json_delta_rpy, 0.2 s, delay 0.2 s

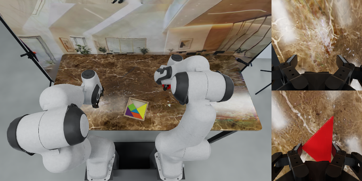R 494 -247 70, 0 1 -100, 90 -43 -1, 64. L 340 243 123, 0 0 -100, 97 -26 0, 85. Camera -139 9 1144, 48 -1 -88, -1 -100 1

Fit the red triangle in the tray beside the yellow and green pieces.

{"right": {"position": {"x": -12.9, "y": 22.3, "z": 1.3}, "rotation": {"roll": -0.4, "pitch": -0.3, "yaw": 1.1}, "grip": 0.28}}
